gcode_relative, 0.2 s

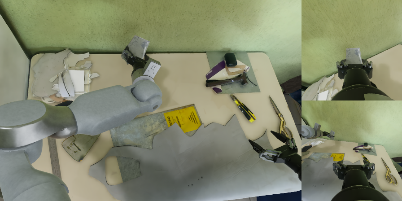R 301 -343 180, 78 23 -59, 27 -96 -1, 102. L 691 78 126, 90 -1 -43, -18 -92 -35, 83. Camera 148 200 853, 39 -20 -90, -9 -98 18

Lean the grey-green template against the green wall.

T2 G91 G1 X15.2 Y-32.8 Z-9.2 A-10.8 B-3.7 C5.2 S42.8
